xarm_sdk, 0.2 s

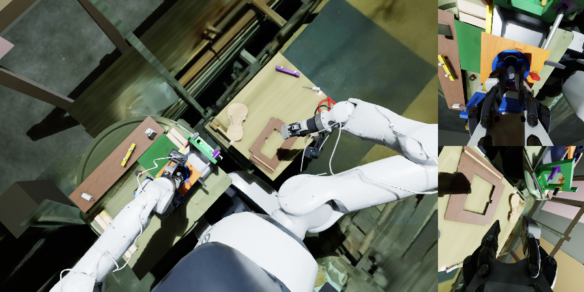R 120 -453 221, 33 53 -78, 61 51 61, 43. L 338 -16 194, 8 -26 -96, -96 -27 -1, 17. Camera 231 -151 1132, 7 -8 -99, -73 -68 0
right.set_servo_cartesian([120.1, -452.6, 221.3, 142.0, -8.7, 137.0])
right.set_gripper_position(306)
left.set_servo_cartesian([337.8, -16.5, 194.4, -179.6, -16.0, -74.3])
left.set_gripper_position(117)

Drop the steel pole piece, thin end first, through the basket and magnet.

right.set_servo_cartesian([109.1, -470.9, 214.0, 145.6, -8.0, 135.0])
right.set_gripper_position(314)
left.set_servo_cartesian([338.2, -15.4, 188.6, -179.7, -16.0, -74.0])
left.set_gripper_position(66)
